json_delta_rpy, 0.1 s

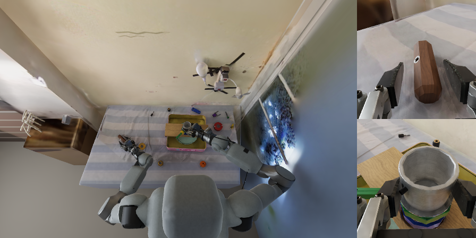R 523 -17 151, 59 61 -53, 72 -70 0, 56. L 472 481 14, 60 72 -34, 77 -64 -1, 48. Camera 36 25 1293, 43 1 -90, 0 -100 -1

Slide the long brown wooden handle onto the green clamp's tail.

{"right": {"grip": 0.41}, "left": {"position": {"x": -0.4, "y": -0.5, "z": -0.4}, "rotation": {"roll": -0.4, "pitch": 0.2, "yaw": 0.0}, "grip": 0.12}}
